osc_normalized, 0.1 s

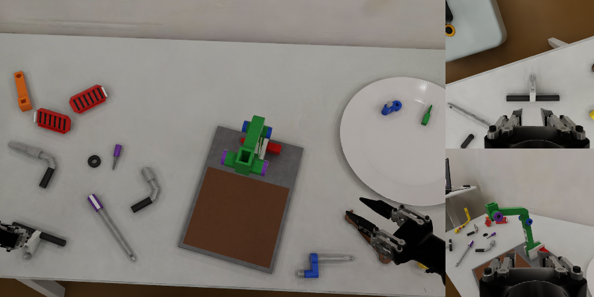R 419 -209 221, 58 73 -37, 73 -66 -16, 39. L 362 407 94, 26 -8 -96, 26 97 -1, 33. Camera 113 -1 1092, 42 3 -91, 8 -100 0

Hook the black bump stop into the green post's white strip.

[0.000, 0.000, 0.000, 0.000, 0.000, 0.000, 0.09, -0.010, 0.007, -0.065, 0.010, 0.011, 0.000, 0.28]
